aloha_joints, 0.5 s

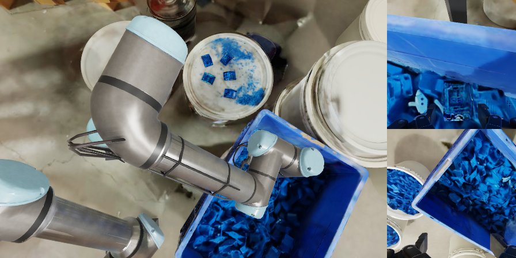R joints 46 -127 111 -95 -70 -42, 374 -277 930, 49 1 -87, -3 100 0, 87. L joints 62 -66 101 -107 -101 -3, 485 65 564, -36 -2 -93, 37 92 -16, 64. Camera 283 71 1434, 2 19 -98, 100 -8 0
[1.083, -1.155, 1.765, -1.864, -1.759, -0.050, 0.73, 0.802, -2.225, 1.937, -1.655, -1.213, -0.733, 1.00]

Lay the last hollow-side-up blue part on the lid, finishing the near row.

[1.080, -1.150, 1.781, -1.883, -1.760, -0.053, 0.72, 0.802, -2.225, 1.937, -1.655, -1.213, -0.733, 1.00]
